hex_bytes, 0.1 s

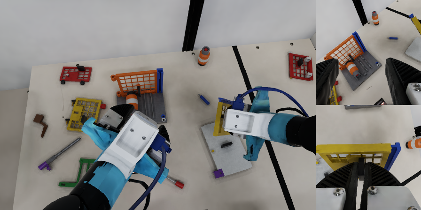R 189 538 209, -34 83 45, 16 -42 89, 8. L -27 427 158, 31 56 77, 82 25 -52, 61. Camera 686, 0 91 42, 100 0 0

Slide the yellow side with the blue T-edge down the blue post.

8727FE80D7FC86C849FFF8018048028008008005F2
